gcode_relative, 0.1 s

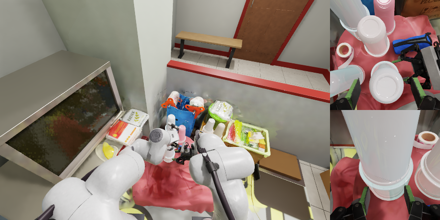R 452 -39 63, 21 81 -55, 97 -25 0, 63. L 466 0 238, 42 -23 -88, -47 -88 0, 86. Camera -47 26 1111, 69 2 -73, 4 -100 1

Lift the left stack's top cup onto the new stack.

T1 G91 G1 X0.1 Y0.0 Z-0.5 A0.0 B0.0 C0.3 S54.1
T2 G91 G1 X0.0 Y0.0 Z0.0 A0.0 B0.0 C0.0 S63.6
